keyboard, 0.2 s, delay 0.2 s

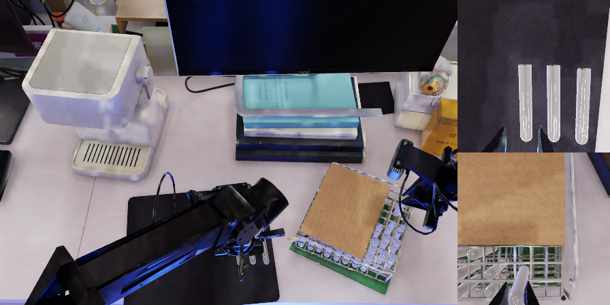R 302 739 373, -41 90 17, 45 3 89, 10. L -13 813 316, -1 97 25, 99 -2 10, 21. Camera 866, -3 84 55, 100 4 0

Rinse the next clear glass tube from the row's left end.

R> f4 x5 L> f4 w1 x1
